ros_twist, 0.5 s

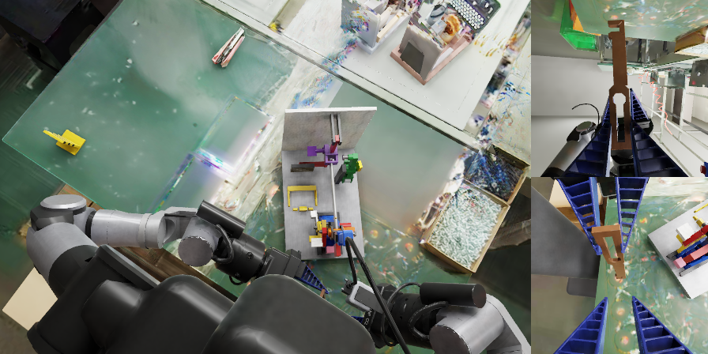R 197 -132 196, -21 52 -83, 98 12 -18, 32. L 186 -69 220, 11 -94 -32, 98 14 -10, 24. Camera 118 25 1130, 24 15 -96, 53 -85 0

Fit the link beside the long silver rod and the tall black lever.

right_twist: {linear: {x: 0.000, y: 0.000, z: 0.000}, angular: {x: 0.00, y: 0.00, z: 0.00}}
right_gripper: {position: 0.033}
left_twist: {linear: {x: 0.007, y: -0.028, z: 0.003}, angular: {x: -0.03, y: 0.16, z: -0.02}}
left_gripper: {position: 0.000}
